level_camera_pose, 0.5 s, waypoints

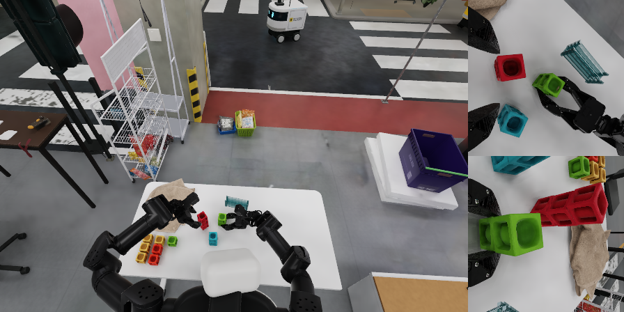R -55 1316 623, -78 59 21, 26 -1 97, 44. L -184 1177 577, 45 86 23, 45 1 -89, 71. Camera 1335, 1 75 66, 100 -1 0
R486829406422559521526499597044 L454794394545586523545501411071

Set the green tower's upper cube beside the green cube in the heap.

R486829406422559521526499597037 L475799405549587496492500400073
